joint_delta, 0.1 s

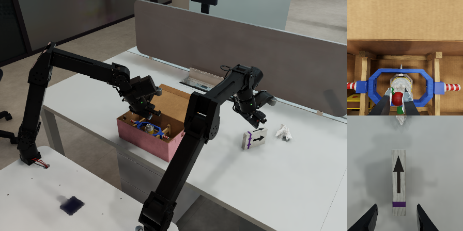R joints -1 139 140 -70 10 27, 547 -342 120, 33 -19 -92, -50 -87 -1, 43. L joints -48 113 90 -46 -22 -42, 355 11 117, 50 0 -86, -2 -100 0, 15. Camera -411 -663 833, 67 48 -57, 58 -81 0

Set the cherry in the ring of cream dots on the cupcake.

R500502500501503500499 L500500500500500500494
